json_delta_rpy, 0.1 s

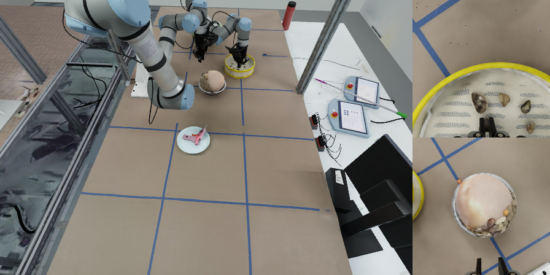R 322 8 211, 0 0 -100, -51 -86 0, 27. L 583 184 46, 0 0 -100, -82 58 0, 10. Camera 422 -1139 995, -3 58 -82, 100 6 0

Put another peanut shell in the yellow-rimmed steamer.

{"right": {"grip": 0.32}, "left": {"grip": 0.22}}
